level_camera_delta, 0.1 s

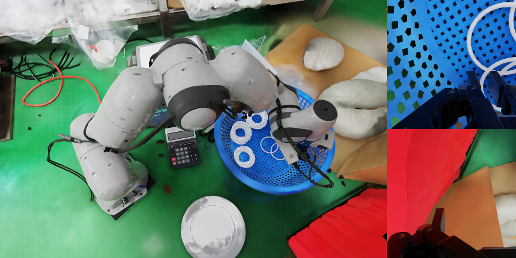R 465 564 -51, 35 88 32, -71 3 70, 89. L 403 930 279, 10 99 -5, -32 8 94, 20. Camera 963, 0 93 38, 100 0 0

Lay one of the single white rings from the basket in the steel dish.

L508516500500500498499
